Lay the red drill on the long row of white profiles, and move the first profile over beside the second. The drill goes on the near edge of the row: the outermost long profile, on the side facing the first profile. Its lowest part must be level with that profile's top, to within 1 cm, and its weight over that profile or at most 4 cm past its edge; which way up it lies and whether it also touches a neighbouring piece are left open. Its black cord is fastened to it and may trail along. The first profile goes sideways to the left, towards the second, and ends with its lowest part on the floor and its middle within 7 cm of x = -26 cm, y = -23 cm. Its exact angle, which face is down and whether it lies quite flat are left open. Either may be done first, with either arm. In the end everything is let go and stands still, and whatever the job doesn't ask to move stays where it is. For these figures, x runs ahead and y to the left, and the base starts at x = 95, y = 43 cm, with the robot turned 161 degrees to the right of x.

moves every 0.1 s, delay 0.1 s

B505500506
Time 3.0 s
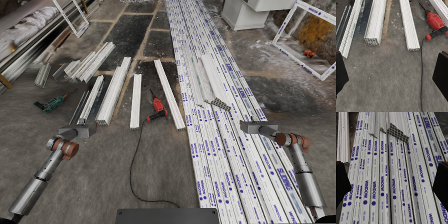C551 R616689385501566575600498501072e621646254 L388692381500567574600501500072e383646249 E500552

R498504498 B510499509
R498504498 B515499511
R499502498 B519499513
R499502498 B520499513
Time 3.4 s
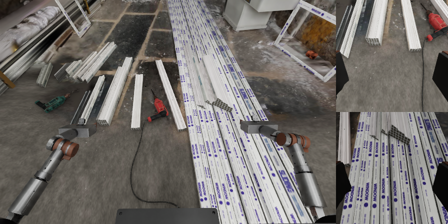C551 R616689385501566575600498501072e621646253 L388692381500567574600501500072e383646249 E500552

R499502498 B520498513
R498502499 B520498514
R498503499 B520498514
R499503498 B520498514
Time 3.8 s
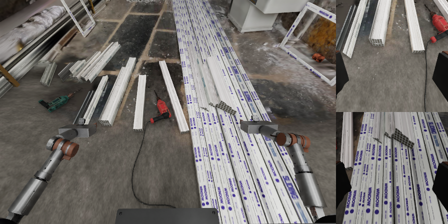C551 R616689385501566575600498501072e621646253 L388692381500567574600501500072e383646249 E500552

R499502498 B520499514
R499502498 B519499514
R499502499 B519498514
R499502499 B519498513
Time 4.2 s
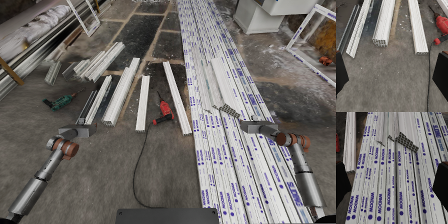C551 R616689385501566575600498501072e621646253 L388692381500567574600501500072e383646249 E500552

R499502498 B520499513
R499503498 B520499514
R499503499 B520499514
R498502499 B520499514
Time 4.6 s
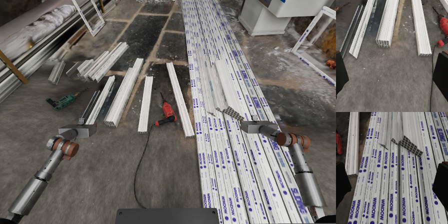C551 R616689385501566575600498501072e621646253 L388692381500567574600501500072e383646249 E500552

R498502498 B520499514
R499502498 B520499514
R499502498 B520499514
R499502499 B520499514
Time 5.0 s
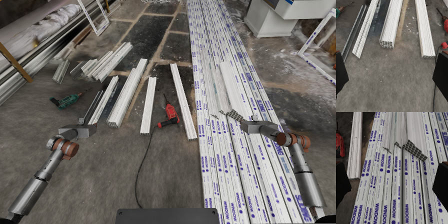C551 R616689385501566575600498501072e621646253 L388692381500567574600501500072e383646249 E500552

R499503499 B520500514
R499503498 B520500514
R498502498 B520500514
R499502499 B520500513
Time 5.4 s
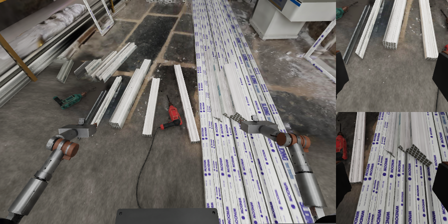C551 R616689385501566575600498501072e621646253 L388692381500567574600501500072e383646249 E500552

R499502499 B520500514
R499502498 B520500514
R499502498 B520500514
R499503498 B520500514
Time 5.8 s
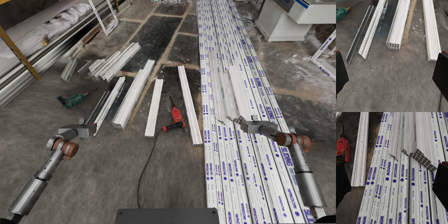C551 R616689385501566575600498501072e621646253 L388692381500567574600501500072e383646249 E500552

R498502499 B520500514
R499502499 B520500514
R499502499 B520500513
R499503498 B520500514
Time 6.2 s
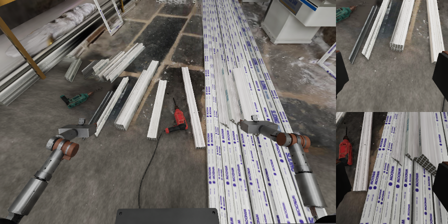C551 R616689385501566575600498501072e621646253 L388692381500567574600501500072e383646249 E500552

R499502498 B519500514
R499502499 B519499514
R498502499 B519499514
R499503498 B520499514
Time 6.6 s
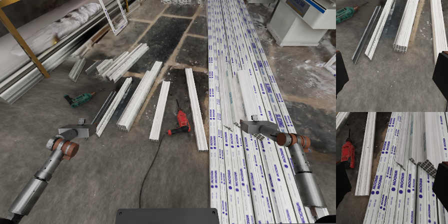C551 R616689385501566575600498501072e621646253 L388692381500567574600501500072e383646249 E500552

R499503498 B520500514
R499502498 B520500514
R499502499 B520500514
R499502499 B520500514
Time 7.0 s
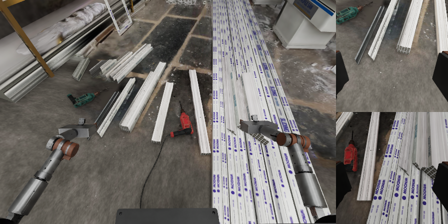C551 R616689385501566575600498501072e621646253 L388692381500567574600501500072e383646249 E500552

R499502499 B520500513
R499502498 B520500513
R498503498 B520500514
R498503498 B520500514
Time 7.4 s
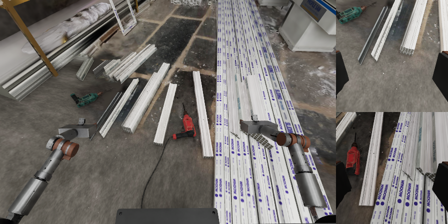C551 R616689385501566575600498501072e621646253 L388692381500567574600501500072e383646249 E500552

R499502499 B520499514
R499502499 B520499514
R499502498 B520499514
R499502498 B520500514
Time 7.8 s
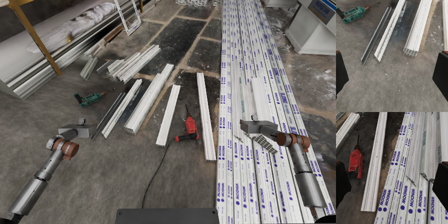C551 R616689385501566575600498501072e621646253 L388692381500567574600501500072e383646249 E500552

R499503499 B520500514
R499503499 B520500514
R498502498 B520500514
R499502498 B520500514
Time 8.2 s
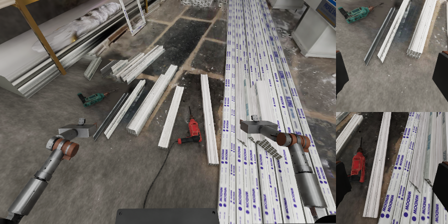C551 R616689385501566575600498501072e621646253 L388692381500567574600501500072e383646249 E500552

R499502498 B520500513
R499502499 B520499513
R499502499 B520499514
R499503498 B520499514
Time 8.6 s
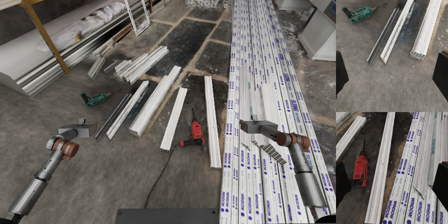C551 R616689385501566575600498501072e621646253 L388692381500567574600501500072e383646249 E500552

R498503498 B520500514
R498502498 B520500514
R499502499 B520500514
R499502499 B520500514
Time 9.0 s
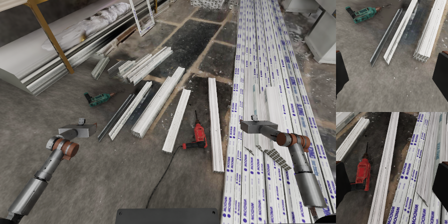C551 R616689385501566575600498501072e621646253 L388692381500567574600501500072e383646249 E500552

R499502499 B520499514
R499502498 B520499514
R499503498 B520499514
R499503498 B520499513
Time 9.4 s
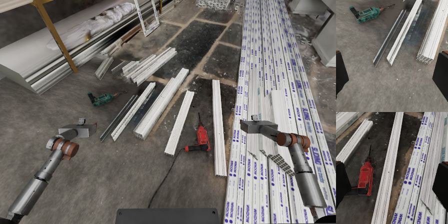C551 R616689385501566575600498501072e621646253 L388692381500567574600501500072e383646249 E500552

R499502498 B520500514
R499502499 B520500514
R499502499 B520500514
R498502498 B520500514
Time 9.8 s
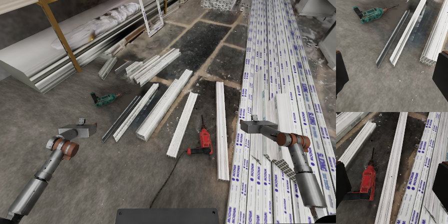C551 R616689385501566575600498501072e621646253 L388692381500567574600501500072e383646249 E500552

R498503498 B520499514
R499503499 B520499514
R499502499 B520499514
R499502498 B521499514
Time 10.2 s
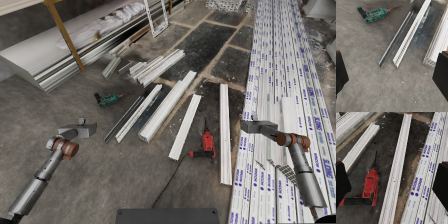C551 R616689385501566575600498501072e621646253 L388692381500567574600501500072e383646249 E500552

R499503498 B521500514
R499502499 B521500513
R499502499 B520500513
R499502498 B520499514
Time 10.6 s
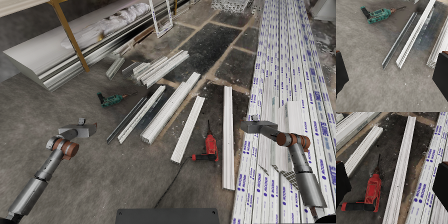C551 R616689385501566575600498501072e621646253 L388692381500567574600501500072e383646249 E500552

R499502498 B520499514
R498503498 B520499514
R498503498 B520499514
R499502499 B520500514
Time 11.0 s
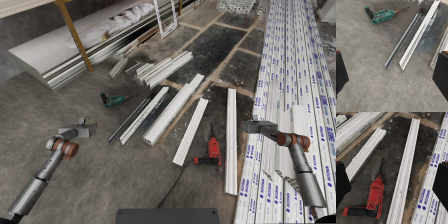C551 R616689385501566575600498501072e621646253 L388692381500567574600501500072e383646249 E500552

R499502499 B520500514
R499502498 B520500514
R499502498 B520499513
R499503499 B520499514
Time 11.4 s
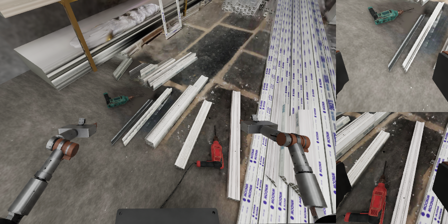C551 R616689385501566575600498501072e621646253 L388692381500567574600501500072e383646249 E500552

R499503499 B520499514
R498502498 B520499514
R498502498 B520499514
R499502498 B520499514
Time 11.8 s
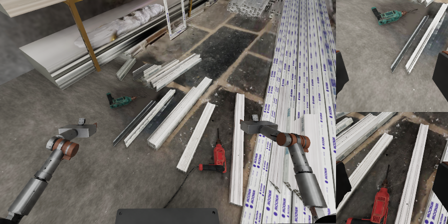C551 R616689385501566575600498501072e621646253 L388692381500567574600501500072e383646249 E500552

R499502499 B520499514
R499502499 B520500514
R499502499 B520500514
R499503498 B520500514
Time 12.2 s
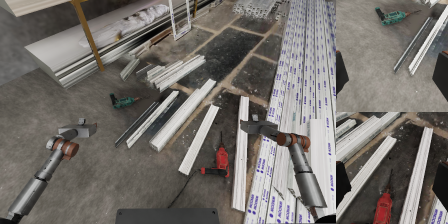C551 R616689385501566575600498501072e621646253 L388692381500567574600501500072e383646249 E500552

R499503498 B520499513
B520499513
B520499514
B520499514
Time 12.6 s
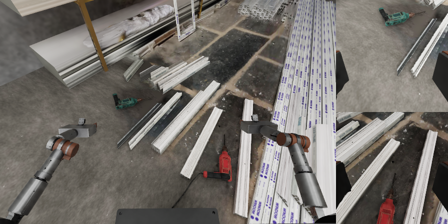C551 R616689385501566575600498501072e621646253 L388692381500567574600501500072e383646249 E500552

B520499514
B520499514
B520499514
B521499514
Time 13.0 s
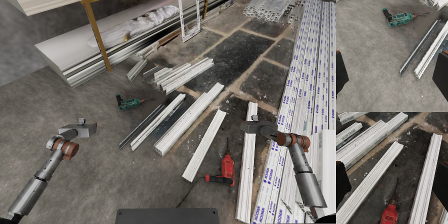C551 R616689385501566575600498501072e621646253 L388692381500567574600501500072e383646249 E500552

B521499514
B521499514
B520499514
B520499513
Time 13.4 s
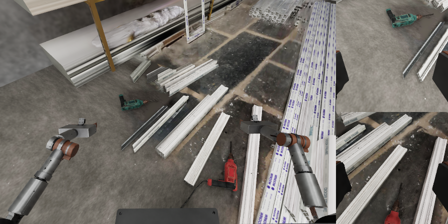C551 R616689385501566575600498501072e621646253 L388692381500567574600501500072e383646249 E500552

B520499514
B520499514
B520499514
B520500514
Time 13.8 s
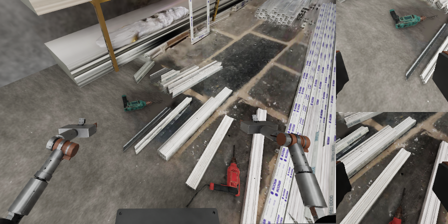C551 R616689385501566575600498501072e621646253 L388692381500567574600501500072e383646249 E500552

B520500514
B520499514
B520499514
B520499514
